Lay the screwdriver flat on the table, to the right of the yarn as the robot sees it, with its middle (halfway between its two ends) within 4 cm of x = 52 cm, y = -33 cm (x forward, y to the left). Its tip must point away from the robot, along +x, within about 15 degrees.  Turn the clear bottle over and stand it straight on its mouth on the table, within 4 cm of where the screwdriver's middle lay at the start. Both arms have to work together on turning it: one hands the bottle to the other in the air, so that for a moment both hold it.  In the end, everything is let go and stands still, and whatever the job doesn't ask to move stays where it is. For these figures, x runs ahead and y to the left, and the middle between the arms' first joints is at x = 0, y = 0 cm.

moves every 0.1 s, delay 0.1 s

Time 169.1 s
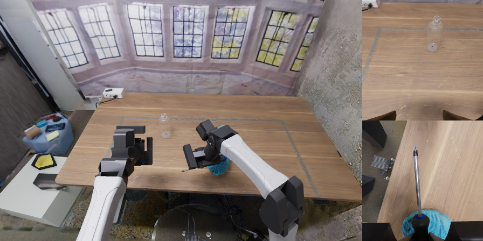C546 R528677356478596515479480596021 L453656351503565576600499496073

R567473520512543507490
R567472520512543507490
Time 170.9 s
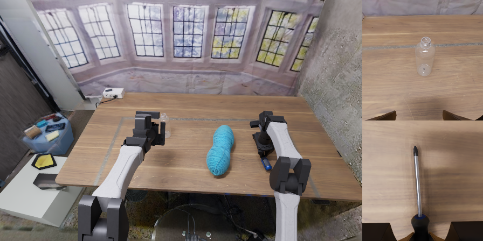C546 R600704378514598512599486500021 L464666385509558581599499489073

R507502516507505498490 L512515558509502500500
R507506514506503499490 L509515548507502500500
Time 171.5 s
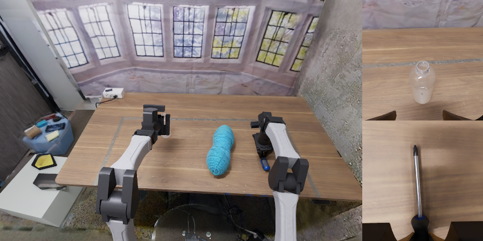C546 R600705379516598512599484495021 L467672404511551586599499488073

R506505513505501499490 L503505504
R507505513505501499490 L503506503
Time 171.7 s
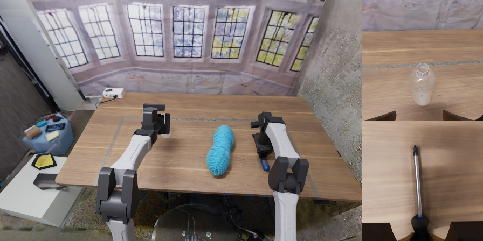C546 R600705379516598512599484495021 L467671404511550586599499488073

R507505513505501499490 L503507502
R507505512505501500490 L502507501
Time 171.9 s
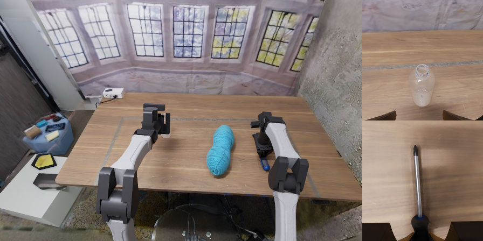C546 R600705380516598513599484495021 L468671405511549586599499488073

R506505512505501500490 L501505500
R505505511505501500490 L500502500
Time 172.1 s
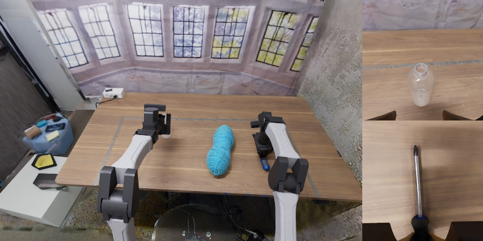C546 R600705380516598513599484495021 L468672405511550586599499487073

R504505511505501500490
R504505511505501500490
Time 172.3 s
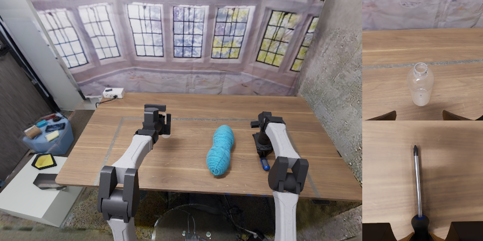C546 R600705380516598513599484495021 L468673405511550586599499487073

R504505511505501500524 L500503505
R504505511505501500524 L501506510
R504504511505501500523 L502515524
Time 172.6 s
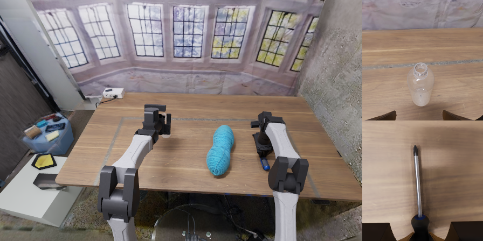C546 R600706381517598514599484495031 L468673406511550586599499487073

R503500504 L503522535
R502488495 L504524540
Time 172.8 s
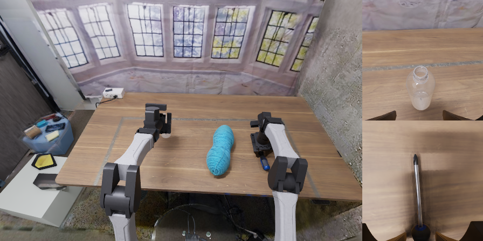C546 R600707383517597517599484494045 L469675410511550586599499487073

R501481490 L504524537
R499470485 L503517528
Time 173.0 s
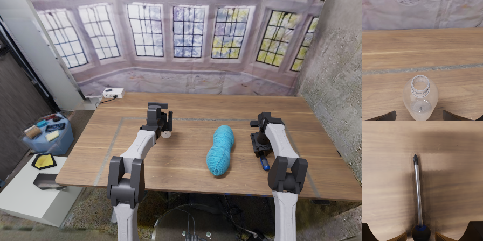C546 R600707383517597517599484494045 L470680417511551586599499487073

R497459480 L503511522
R494445476502503507500 L502506515
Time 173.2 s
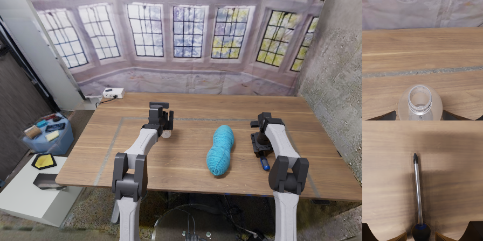C546 R600707382517597517599484494045 L470683422511550586599499487073

R492432476506505512500 L502505510
R491424477510507518500 L501506504
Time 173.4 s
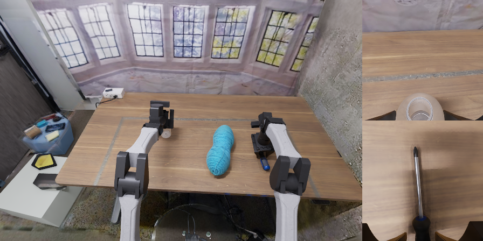C546 R599704380514598516599487493045 L471683425511549587599499487073

R491424478512508522500 L501508500
R489429479512508524530 L501508498
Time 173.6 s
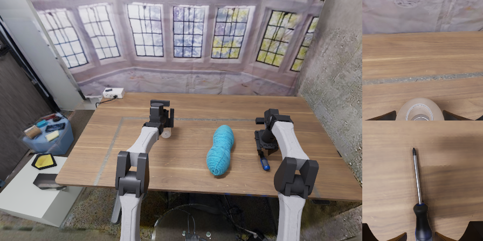C546 R599695378508597522599495488045 L471683426512548587599499487073

R486436479511508526530 L501508497
R481440479510507527519 L500507497497500500466
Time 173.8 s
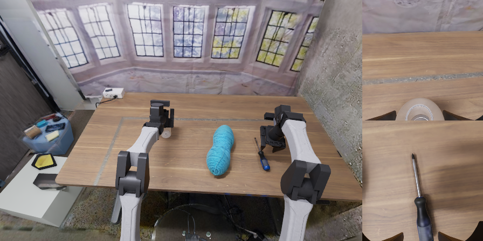C546 R600686377499596530598506483065 L471684427512548587599499487073

R477441478510507528500 L500506497497500500466
R472439478511507528500 L500506497497500500479
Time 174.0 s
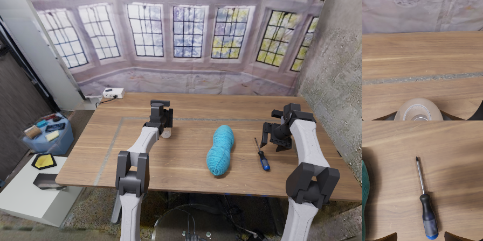C546 R599681376490593535596519479075 L471684427512548587599499487059

R469437478512507527500 L500505497498500500483
R464438481514507527500 L500492496498500500483
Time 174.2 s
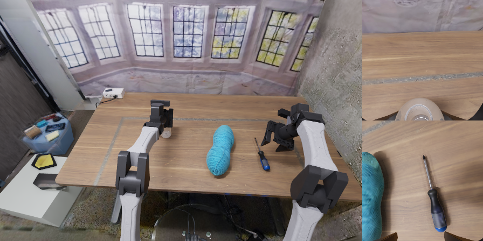C546 R596675373480590539591532475074 L471684427511548587599499487058

R461440484516507526500 L501479496498500500483
R457446486516507526500 L506462491497500489490
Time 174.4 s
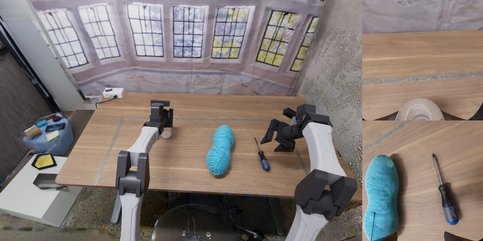C546 R592669371471584545586544473074 L471683426511550586599499487058

R456450489517508526500 L511448488499500479490
R454455491517509526500 L520446478499499468490
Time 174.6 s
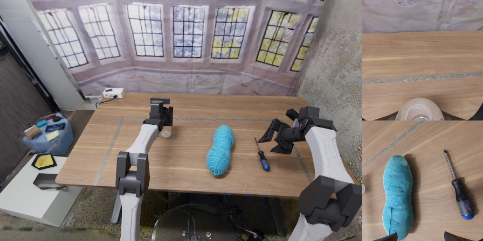C546 R586665368463578551578555472074 L472680426513551585599496487058

R453458493518509526500 L527445467499499461490
R452460495519509525500 L531443459500498457490
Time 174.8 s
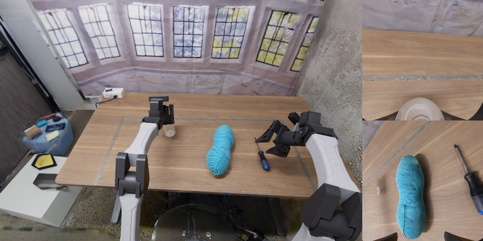C546 R581663366458570558569566470074 L476676423520551583598483488058

R449461497520508525500 L534445457501498454490
R449461498520508525500 L538451459503498453490
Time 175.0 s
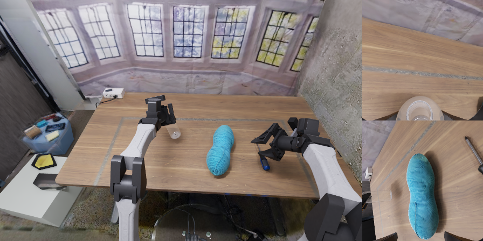C546 R574662365454561564559575471074 L480671416528551582593464490058

R452461499520508525500 L540455461504498452490
R454460499521509526500 L542457461504498452490
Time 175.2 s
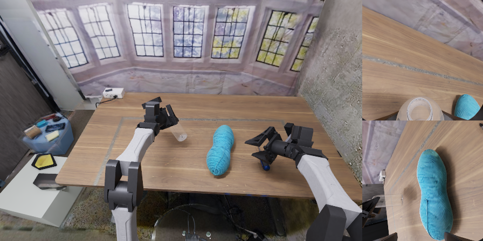C546 R566662363450552570549583473074 L485669409536546581584446494058

R456459499521510526500 L542454462505497452490
R456458498521510526500 L546448462507498452490
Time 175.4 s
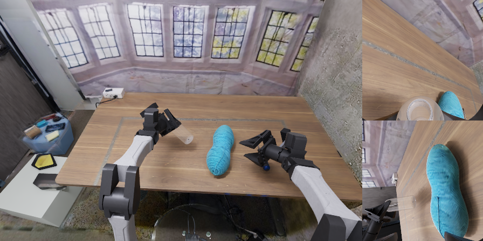C546 R558662363448541575537590476074 L489669402542542581571430500058

R459456499521511525500 L547443461508498452490
R461456500521512525500 L544441461509498451490
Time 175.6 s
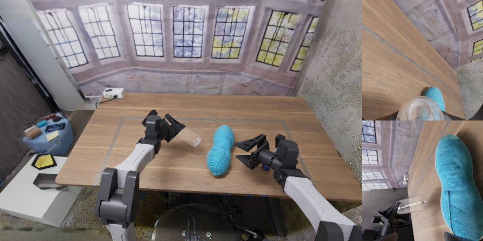C546 R550662361447531579526595481074 L496668395547535581556417504058

R464456499520513525500 L541441460509497451490
R469457499517512520500 L536443462508497457490
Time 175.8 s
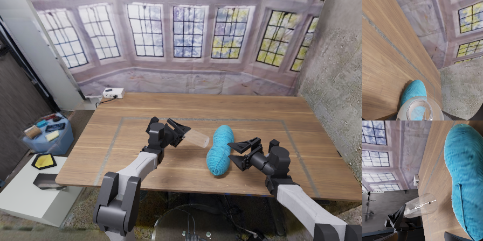C546 R543661361447520583515598486074 L503665389553526581537407505058

R474459499515510515500 L531445464508496462490
R488465502511508510500 L516447477509495473490
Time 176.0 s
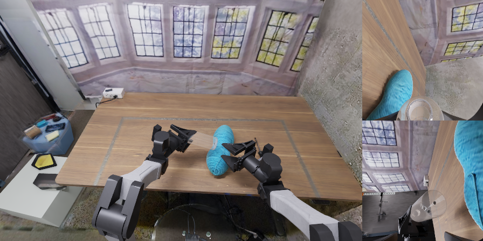C546 R536658360449510585506599492074 L511663382557518581520402507058

R498474502507507506500 L502453488509495481490
R504484502504505503500 L492460497509495488490
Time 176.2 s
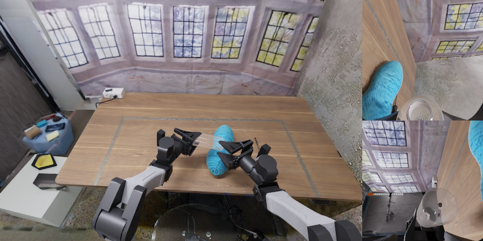C546 R533654360450503587502600498074 L516660378558511581509401507058

R504490500502504502500 L488469499507495492490
R503492499 L489475498506496494490
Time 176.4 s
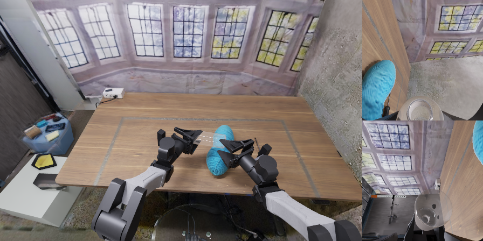C546 R534652361452501588500600500074 L516657378558507581505400505058

R502494498 L490477497506496495490
R501493498 L491479498505497496490
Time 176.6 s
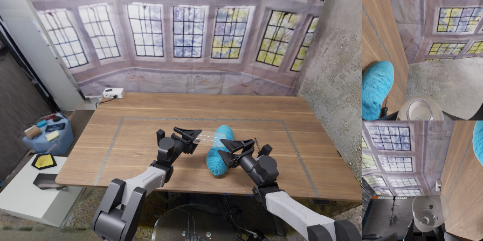C546 R534652361454500589500600500074 L516655378557505582503400504058

R500494497 L494486499504498497490
R500495497 L497495500
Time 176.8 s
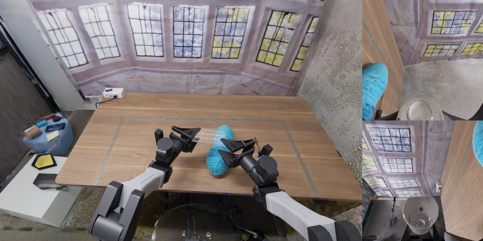C546 R534651361455499589499600500074 L514651377555501583501400501058

R499499498 L499503500
R499502499 L501507500
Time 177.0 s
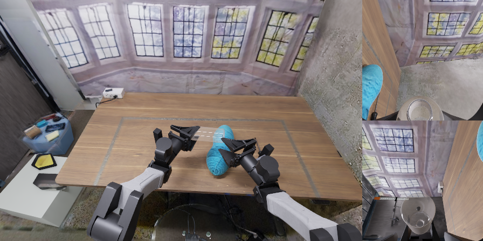C546 R535650361455498589499600502074 L514649377554499584499400499058

R499504500 L501506500
R499504500 L501504500
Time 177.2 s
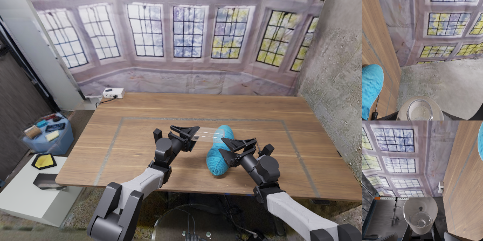C546 R535649361455498589499600502074 L513650377554499584499400499058

R499503500 L501504500
R499502500 L501504500
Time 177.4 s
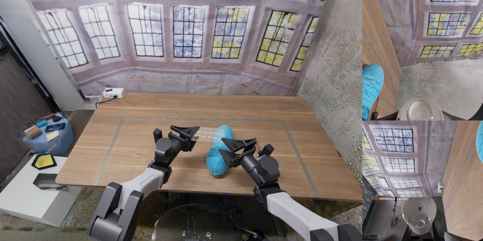C546 R535650361455499589499600501074 L513650377554499584499400499058

R499502500 L501504500
L501504500
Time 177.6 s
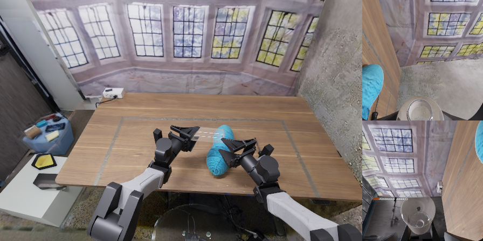C546 R535650361455499589499600501074 L513650377554499584499400499058

L501504500
L501504500
L501504500
L501504500
L501504500
L501503500
L501503500
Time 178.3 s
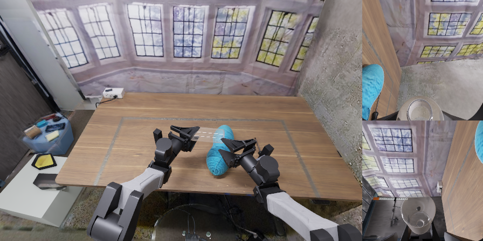C546 R535650361455499589499600501074 L513650377554499584499400500058

L501502500
hold
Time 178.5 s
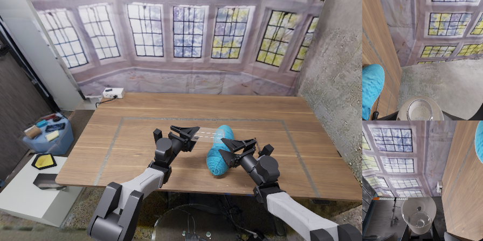C546 R535650361455499589499600501074 L513650377554500584499400500058

hold
R496500507500502500500
R493499514500504500500
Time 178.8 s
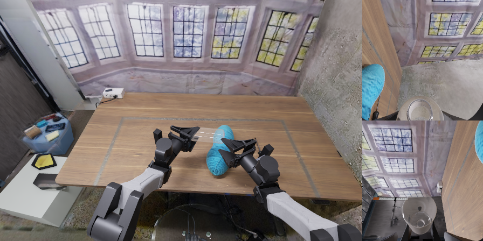C546 R534650361455499589499600500074 L513650377554500584500400500058

R488498526500506500500
R487492537502508501500
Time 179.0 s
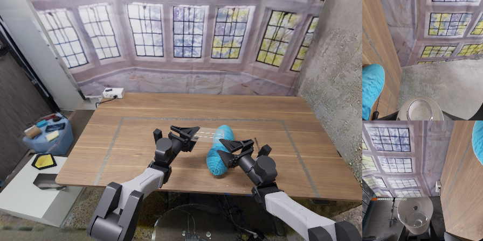C546 R532652362455501589500600498074 L513650377554500584500400500058

R490487538503508501500
R493486533503506501500
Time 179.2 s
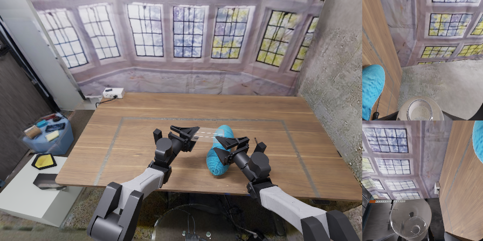C546 R530653367457502590500600498074 L513651378554500584500400500058

R497488525503505501500
R498490519502504501500 L501498499
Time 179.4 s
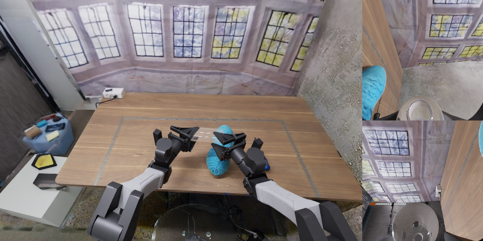C546 R528652371459501591500600499074 L513651378553501585500400501058

R499492513502503501500 L501498499
R499492509 L501498499
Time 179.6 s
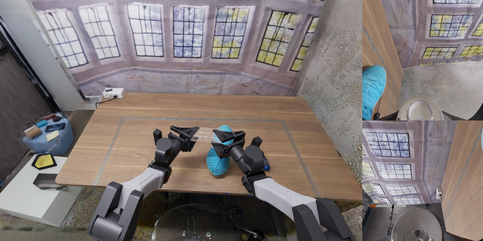C546 R528652374460501592500600499074 L513651378553501585500400501058

R500492507 L500498499
R500491507 L500498500
